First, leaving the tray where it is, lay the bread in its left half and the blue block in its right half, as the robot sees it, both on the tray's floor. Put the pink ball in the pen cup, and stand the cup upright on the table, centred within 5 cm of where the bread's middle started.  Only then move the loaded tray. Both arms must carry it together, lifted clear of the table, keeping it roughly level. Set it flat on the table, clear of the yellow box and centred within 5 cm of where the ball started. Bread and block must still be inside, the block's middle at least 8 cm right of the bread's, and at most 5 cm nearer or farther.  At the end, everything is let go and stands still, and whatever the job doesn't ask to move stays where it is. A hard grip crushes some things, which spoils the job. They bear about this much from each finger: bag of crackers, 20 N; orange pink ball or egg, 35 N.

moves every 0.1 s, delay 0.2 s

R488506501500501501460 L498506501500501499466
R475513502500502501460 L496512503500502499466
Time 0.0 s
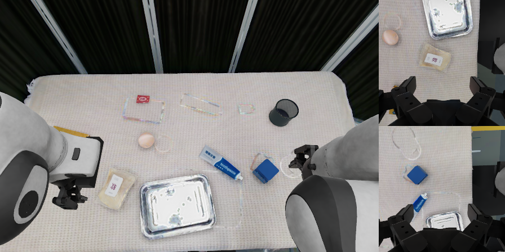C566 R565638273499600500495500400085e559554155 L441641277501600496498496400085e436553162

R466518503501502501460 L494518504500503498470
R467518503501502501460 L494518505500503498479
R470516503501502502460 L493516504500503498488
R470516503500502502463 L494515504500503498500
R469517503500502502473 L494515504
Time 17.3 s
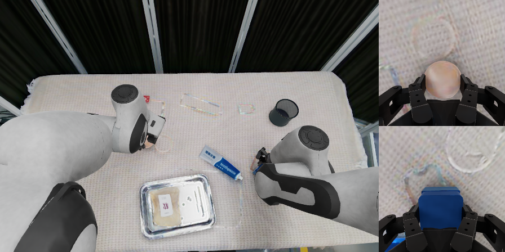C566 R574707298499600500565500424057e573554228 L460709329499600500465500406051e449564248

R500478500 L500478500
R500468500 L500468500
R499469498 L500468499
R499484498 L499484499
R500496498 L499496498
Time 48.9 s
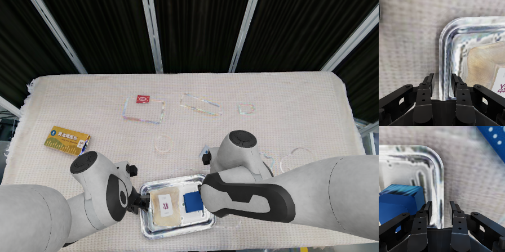C566 R522709274485594468597521515027e574559235 L461710265525593474596479517027e440550224

R500501500500500500484 L500499500500500500485
R499501500500500500488 L500499500500500500487
R499501500500500500488 L500499500500500500487
R499493500500500500488 L500492500500500500487
R499485500 L500485500
R499478500 L501478500
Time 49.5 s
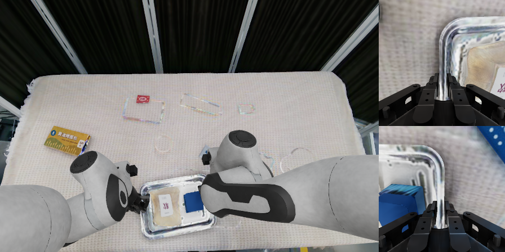C566 R522709274485594468596521516012e573558234 L461709265525593474596479516013e440550223

R500477499 L501478499
R499487498 L500488499
R499496498 L500497499
L500503500
hold
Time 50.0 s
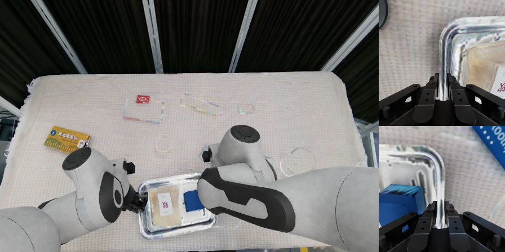C566 R522701274485594468596521516012e570554227 L461701264525593474596479516013e442547212

hold
hold
hold
hold
hold
hold
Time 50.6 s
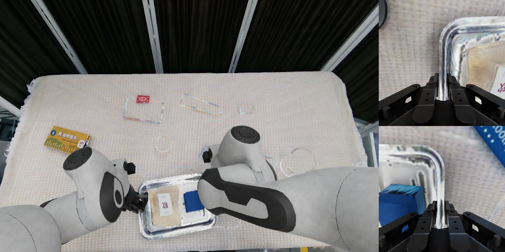C566 R522702274485594468596521516012e570554227 L461701264525593474596479516013e442547213

hold
R497491510 L498491510
R494482520 L495483521
R491480528500502500490 L492480530499501500490
R491486527 L492486530
R491496526499502500490 L492495530499502500490
R491499529499502500490 L492499532
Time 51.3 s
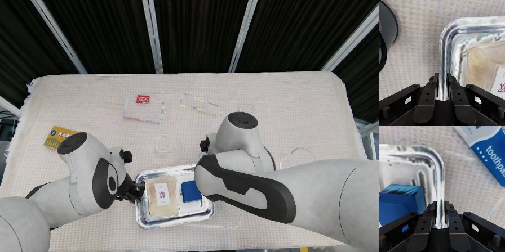C566 R520696282485594469597521515012e570554228 L458696273524594474597479515013e441547213

R491500530 L492499534500502500490
R491500529499502500490 L492499533
R491501528 L492499532499502500490
R490501528499502500490 L491500532
R489500528 L490499532499502500490
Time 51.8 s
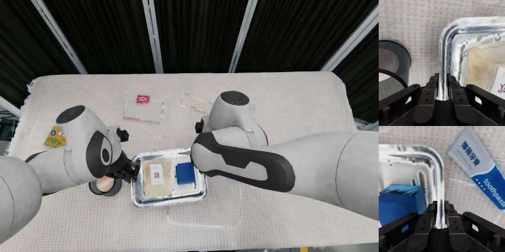C566 R515695297483594469597521512012e573560238 L453695290523594474597479512013e436550224

R488500527500502500490 L489499531
R487500527 L487499531500502500490
R486501528500502500490 L487499531
R486501527 L486500530500502499490
R485500527499502499490 L486499530
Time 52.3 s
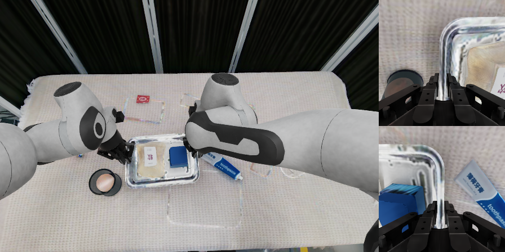C566 R508695311482594470597522508012e573568247 L446695306522594473597480509013e431555235

R485500527 L486499530499502500490
R485501527500502500490 L486498531
R486503527 L486501530499502500490
R486506526500502500490 L487504529500502499490
R489513521 L490513522
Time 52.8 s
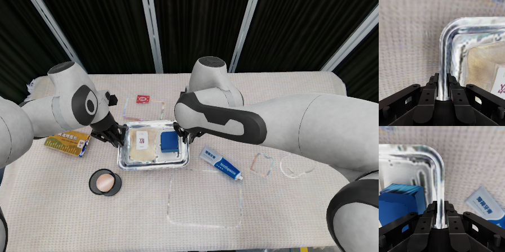C566 R500695324481594470598522505012e569577256 L438695321521594472598480506013e427562245

R492518515 L493516515
R496519509 L496516509
R498510506 L499507506
R500507504 L500505503
R501508501 L501506500
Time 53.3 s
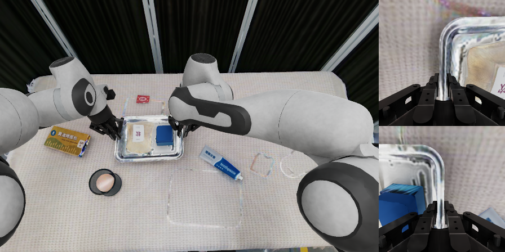C566 R495702332480593470598522504012e566586263 L433702330521593471598479505013e424569253

R501512500 L501510500
R500511501 L500509501
R500508502 L500506501
R500506502 L501504501
R500508501 L501506501
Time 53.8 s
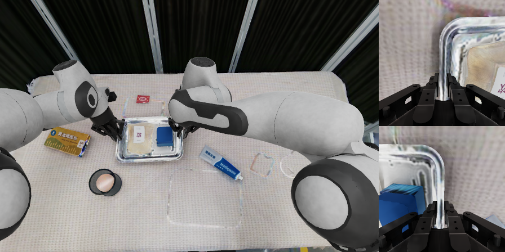C566 R495706332480593470598521503012e565589264 L433707330521593471598479505013e424572256

R500508501 L501506501
R500505501 L501503501
hold
hold
hold
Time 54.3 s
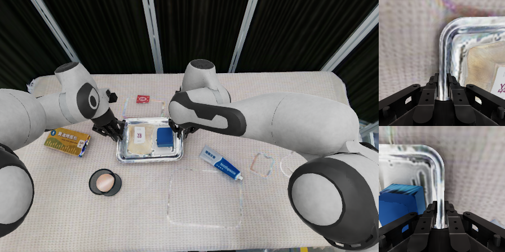C566 R495709333481593470598521503012e565590265 L433709331521593471598479505013e424573257

R501501500500500499516 L501500500500500500516
R501500500500500499516 L501500500500500500516
R501500500500500500516 L501500500500500500516
R502501501500499500508 L499500500500501499507
R504488501 L497486499
R502474500 L498473499
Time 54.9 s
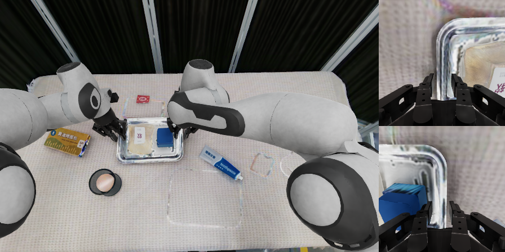C566 R494709333481594470598521503028e564590265 L434709331521593471598480505028e424572256

R501463499 L500462499
R502464498 L501464498
R501470497 L501470497
R501470498 L500470498
R501480498 L500479498
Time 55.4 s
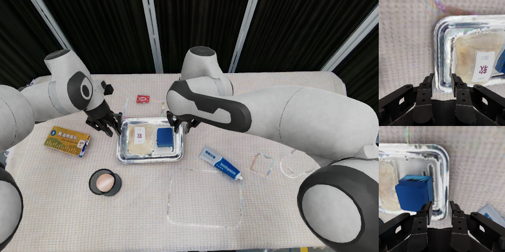C566 R495695333481594470598521504028e565583261 L433695331521593471598479504028e425567251

R502493498 L500492499
R501504498 L500504499
R501504500 L500503500
hold
L500498499
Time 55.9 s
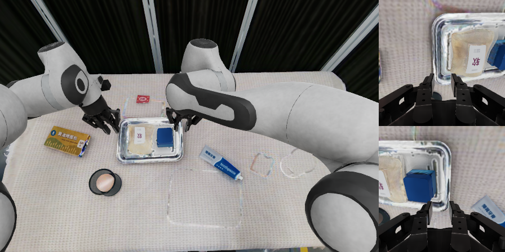C566 R495689333481593470598521503028e565580259 L433689331522593471598479505028e426564248

hold
hold
hold
hold
hold
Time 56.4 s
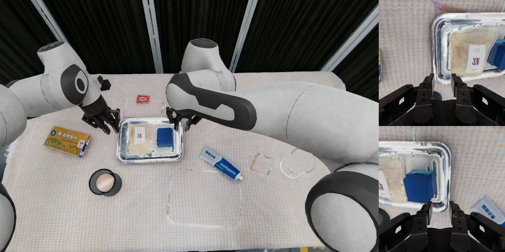C566 R495689333481593470598521504028e565580259 L433689331522593471598479504028e426564248

hold
hold
hold
hold
hold
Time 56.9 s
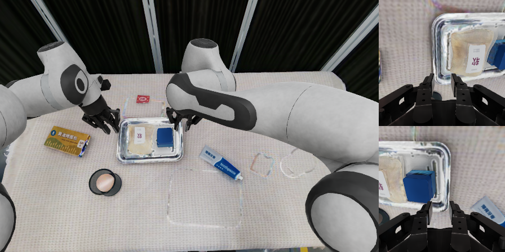C566 R495689333481593470598521504028e565580259 L433689331522593471598479504028e426564248

hold
hold
hold
hold
hold
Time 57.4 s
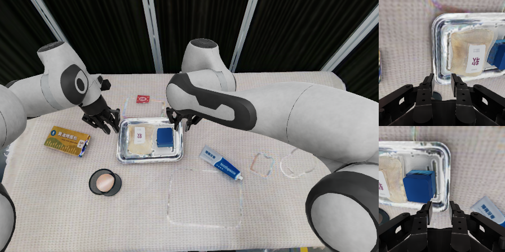C566 R495689333481593470598521504028e565580259 L433689331522593471598479504028e426564248

done
